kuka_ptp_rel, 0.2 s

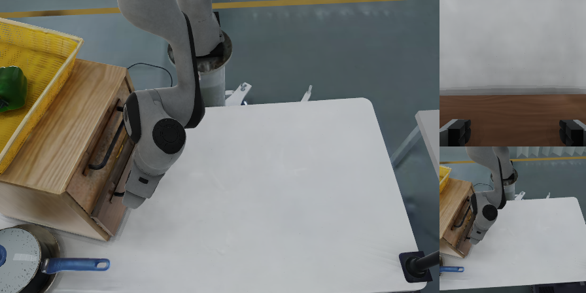R joints -16 29 3 -114 -38 133 -8, 564 -181 118, -14 -40 -91, 94 -35 1, 78. Camera 981 12 997, -48 2 -88, 9 100 -2

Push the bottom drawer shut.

PTP_REL {A1 -0.32, A2 -0.09, A3 -0.23, A4 -0.19, A5 -0.10, A6 0.31, A7 -0.36}
